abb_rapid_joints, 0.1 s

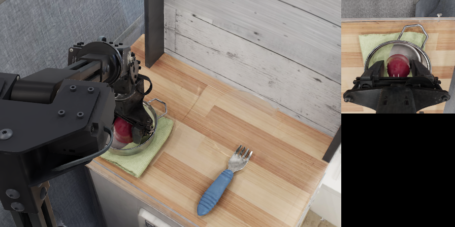R joints 26 11 29 2 46 26, 257 140 28, 0 1 -100, 1 100 1, 45. Camera -18 -132 612, 47 32 -82, 56 -83 0
MoveAbsJ [26.1,10.8,29.1,1.9,46.0,25.6], vmax, fine, tool0;
g_MoveTo 45.0;

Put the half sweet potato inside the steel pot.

MoveAbsJ [26.0,7.9,27.1,1.8,51.1,25.7], vmax, fine, tool0;
g_MoveTo 43.8;
